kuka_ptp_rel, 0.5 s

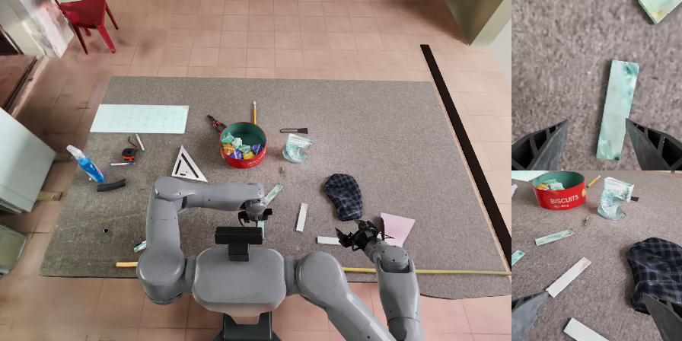R joints 6 49 -34 -120 50 8 35, 249 -389 207, 73 33 -59, 40 -92 -2, 82. L joints 19 -75 15 -92 -160 -1 71, 311 -39 56, 1 0 -100, 15 -99 0, 49. Camera -151 -35 1303, 50 0 -86, 1 -100 1

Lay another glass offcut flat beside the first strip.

L: PTP_REL {A1 -1.73, A2 4.80, A3 1.57, A4 -4.83, A5 1.94, A6 6.33, A7 -1.02}
L: GRIP(49.8)
